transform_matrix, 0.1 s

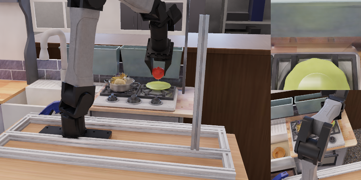R 348 -190 92, 56 3 -83, 0 -100 -3, 41. Camera -677 -299 379, 93 17 -33, 18 -98 0
matrix: 0.826 0.005 0.563 0.348 -0.015 -0.999 0.030 -0.190 0.563 -0.033 -0.826 0.092; gripper: 0.041

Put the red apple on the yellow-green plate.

matrix: 0.819 -0.004 0.573 0.357 -0.012 -1.000 0.011 -0.197 0.573 -0.016 -0.819 0.097; gripper: 0.029
